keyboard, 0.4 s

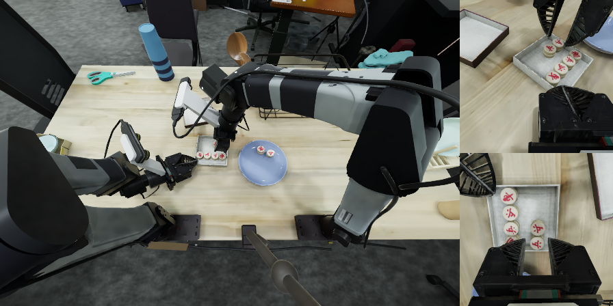R -31 478 256, -26 97 -1, 3 2 100, 37. L -115 494 185, 77 37 52, 60 -13 -79, 0. Camera 525, 1 92 40, 100 -2 0

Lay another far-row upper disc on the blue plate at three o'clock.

R> a1 f5 s1
